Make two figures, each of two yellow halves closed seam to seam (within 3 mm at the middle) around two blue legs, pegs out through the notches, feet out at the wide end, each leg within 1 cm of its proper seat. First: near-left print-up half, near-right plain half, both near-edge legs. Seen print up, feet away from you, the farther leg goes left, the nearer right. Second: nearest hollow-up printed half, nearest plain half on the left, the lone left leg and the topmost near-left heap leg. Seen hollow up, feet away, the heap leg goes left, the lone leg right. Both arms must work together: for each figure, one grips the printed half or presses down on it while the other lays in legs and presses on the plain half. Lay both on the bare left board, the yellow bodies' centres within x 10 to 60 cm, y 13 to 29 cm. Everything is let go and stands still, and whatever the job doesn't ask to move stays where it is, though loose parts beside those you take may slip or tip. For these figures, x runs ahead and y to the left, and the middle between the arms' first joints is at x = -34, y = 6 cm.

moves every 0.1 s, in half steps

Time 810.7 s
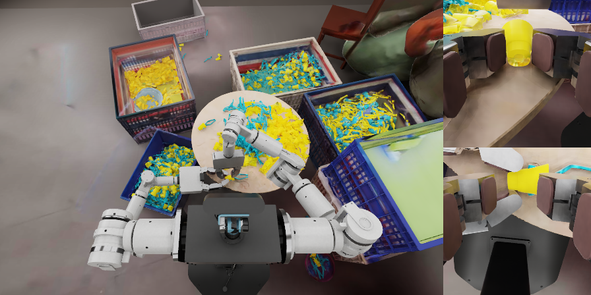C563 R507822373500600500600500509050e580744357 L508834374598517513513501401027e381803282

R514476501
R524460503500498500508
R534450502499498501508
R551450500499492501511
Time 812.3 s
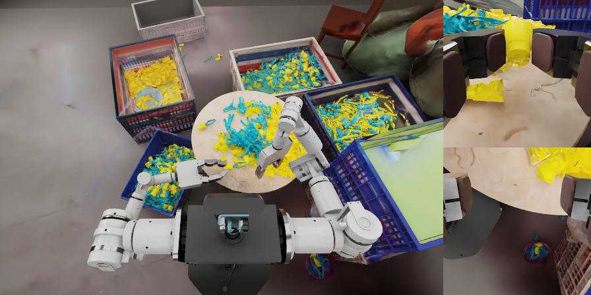C563 R560798371500600499587500550101e611749362 L506819384596513524524500403027e382803278

R506498503 L464482532502476490500
L450488540502482493500
L438496545499486496500
Re492508497 L431498552499484499500
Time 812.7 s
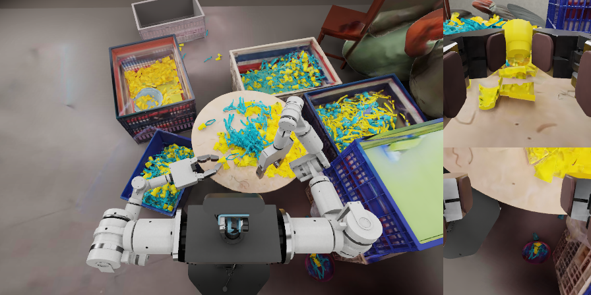C563 R562797371501600499586500550101e612749362 L494816393592507539539499408027e383803270

Re492510497 L428500554500484500500
L431502555500482503500
L429502556497480506500
L433506555498480504500
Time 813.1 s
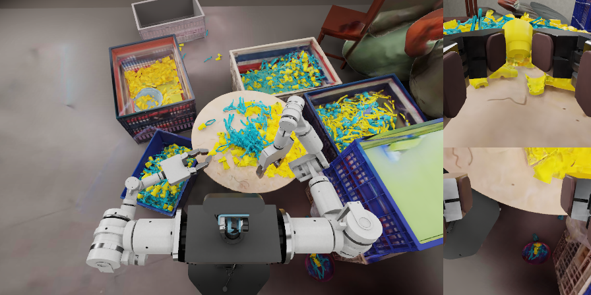C563 R562797371500600500586500550101e611749362 L479816405586509551551499414027e382803268

L436514558501480501500
L439520561500478500500
L442524564499474501500e542508487
L449526557497474506500e549508480
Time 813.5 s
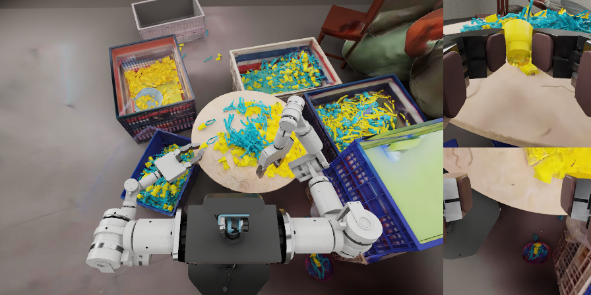C563 R562797371500600500586500550101e611749362 L466821418575511565565500424027e388804266

L456526550494474505500
L474528534495482507500
L489530521494486505500
L499532511496490504500e602504508
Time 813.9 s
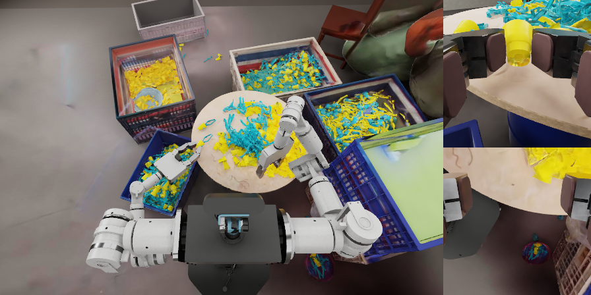C563 R562797371500600500586500550101e611749362 L462828424567516573574500432027e405805265

L504532510497494503500e548500505
L503524506
L501518501
L500512500
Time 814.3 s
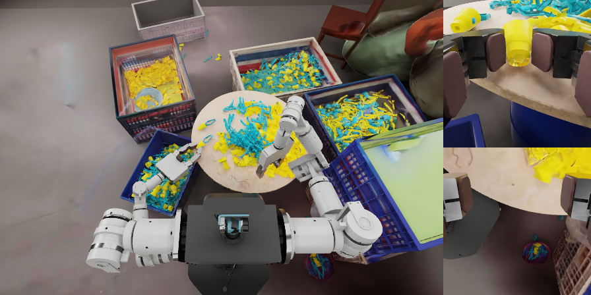C563 R562797371500600500586500550101e611749362 L462833425565517574575500434027e410805265

L500508500
L500508500e480500499
L500506500e476500497
L501504499
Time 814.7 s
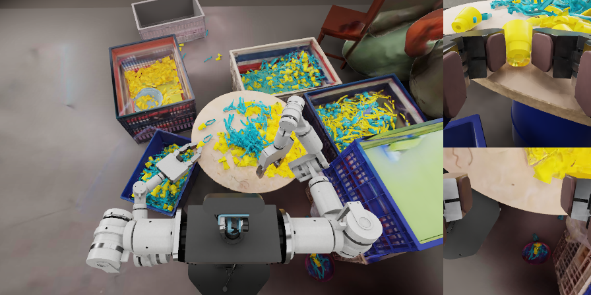C563 R562797371500600500586500550101e611749362 L462833426565517574575500434027e407806265

L500504500
L500502500500500500511
L499502499500500500511
L499502499500500500512
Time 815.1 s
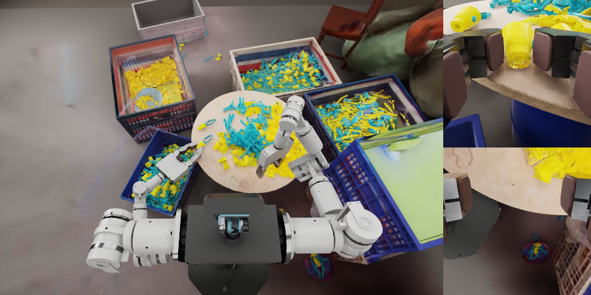C563 R562797371500600500586500550101e611749362 L462834426565517574575500434039e407806265

L497502500500500500513
L497500497500500500514
L495498494500500500510e486498494
L491492490501502499514e476498495
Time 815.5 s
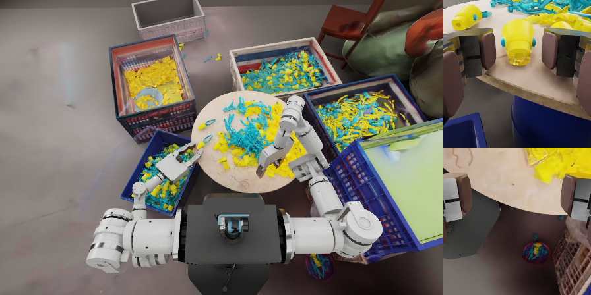C563 R562797371500600500586500550101e611749362 L461834425565517574575500434061e405805264

L487488485503504497510
L485482484504506496514
L484480485504508496510
L484476485504508496515
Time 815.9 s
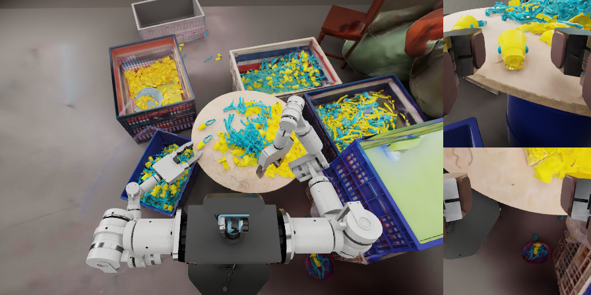C563 R562797371500600500586500550101e611749362 L459829421570513571571500430082e399805264

L482470486504508496512
L481468485504510496516
L481466485504510496512
L488482492501506499500e491500514
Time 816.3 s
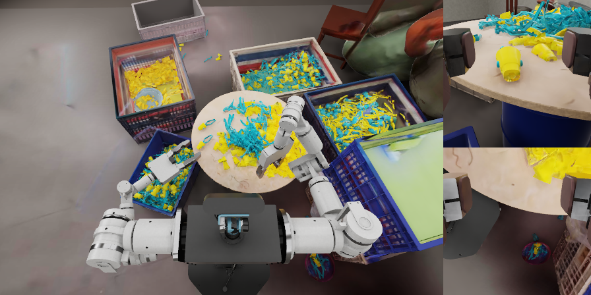C563 R562797371500600500586500550101e611749362 L456823418574508566567500426101e393804266

L494496500e505502509
L500496503
hold
hold
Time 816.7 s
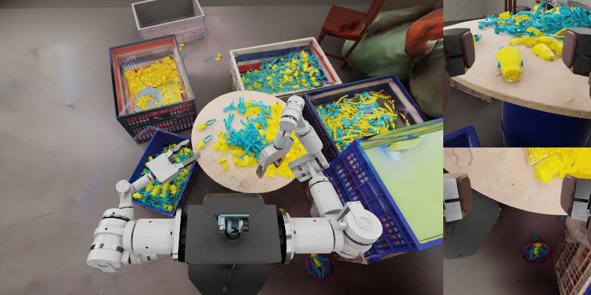C563 R562797371500600500586500550101e611749362 L455823417575509566566500425102e393804267

hold
hold
hold
hold
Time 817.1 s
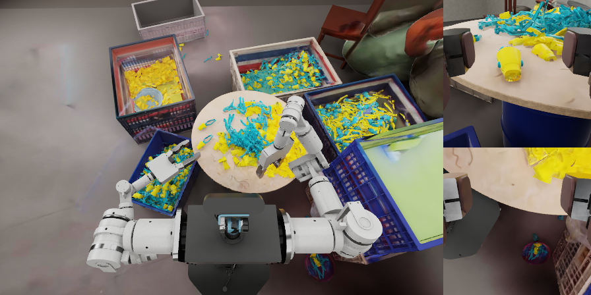C563 R562797371500600500586500550101e611749362 L455823417575509566566500425102e393804267

hold
hold
hold
hold
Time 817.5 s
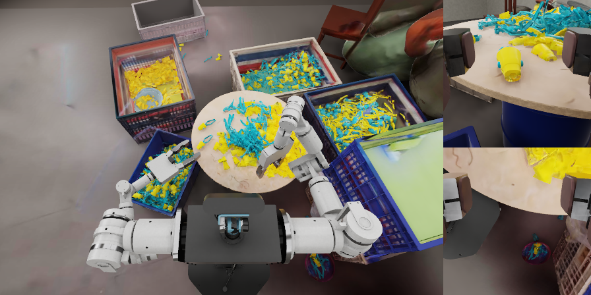C563 R562797371500600500586500550101e611749362 L455823417575509566566500425102e393804267

hold
hold
hold
hold
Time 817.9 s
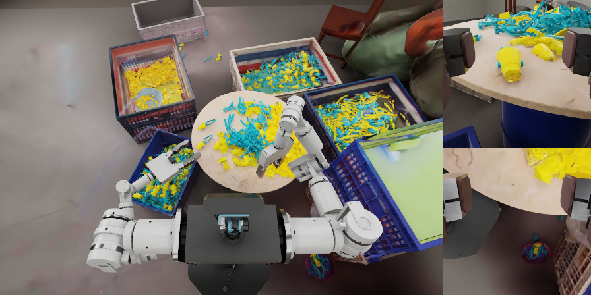C563 R562797371500600500586500550101e611749362 L455823417575509566566500425102e393805267

done
